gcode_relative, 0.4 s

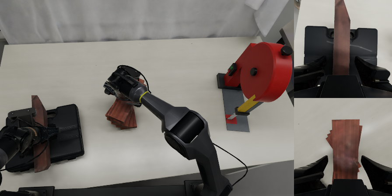R 374 -17 102, 22 -10 -97, -43 -91 0, 100. L 227 297 91, 34 9 -94, 21 -98 -2, 85. Camera -9 -7 869, 44 -11 -89, -5 -99 10

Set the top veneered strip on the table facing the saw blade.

T1 G91 G1 X0.4 Y-0.4 Z0.1 A0.0 B0.0 C0.0 S58.8
T2 G91 G1 X0.0 Y0.0 Z0.0 A0.0 B-0.2 C0.2 S84.9
